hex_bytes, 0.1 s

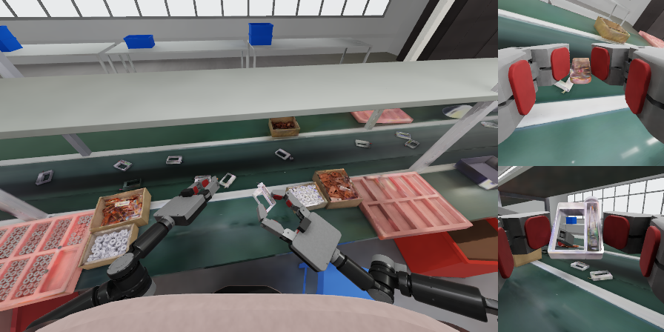R 61 515 324, -75 -17 64, 64 2 76, 33. L -162 593 469, 33 33 89, 91 -36 -20, 20. Base. Camera 751, 1 73 68, 100 -1 0

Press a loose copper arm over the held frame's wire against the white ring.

7F8804802800800800C6A81381D7F47EB8017FACEC800800800
